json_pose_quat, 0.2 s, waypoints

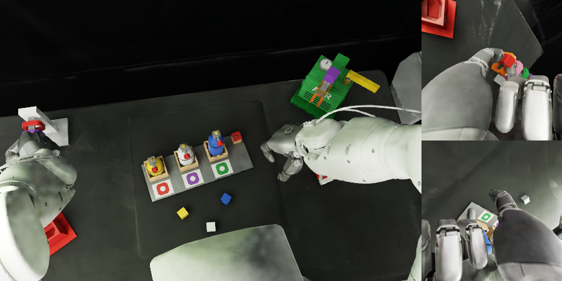R 388 -186 100, -28 0 -96, -95 -14 28, 40, tips -55 -70 201, -51 -118 200, -27 -76 100, -7 -79 93, 14 -82 85. L 480 404 148, -1 71 -71, 100 0 -1, 13, tips -42 84 192, -42 105 192, -26 77 98, -6 78 94, 16 80 88. Camera 170 25 1028, 32 -6 -94, -18 -98 0
{"right": {"position": [0.388, -0.186, 0.100], "rotation": [0.094, 0.749, -0.647, -0.108], "gripper": 0.040, "thumb": [-0.055, -0.070, 0.201], "index": [-0.051, -0.118, 0.200], "middle": [-0.027, -0.076, 0.100], "ring": [-0.007, -0.079, 0.093], "little": [0.014, -0.082, 0.085]}, "left": {"position": [0.480, 0.404, 0.148], "rotation": [0.275, -0.655, -0.652, -0.266], "gripper": 0.013, "thumb": [-0.042, 0.084, 0.192], "index": [-0.042, 0.105, 0.192], "middle": [-0.026, 0.077, 0.098], "ring": [-0.006, 0.078, 0.094], "little": [0.016, 0.080, 0.088]}}

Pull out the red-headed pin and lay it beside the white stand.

{"right": {"position": [0.388, -0.187, 0.100], "gripper": 0.042}, "left": {"position": [0.480, 0.404, 0.158], "gripper": 0.000, "middle": [-0.026, 0.077, 0.099]}}
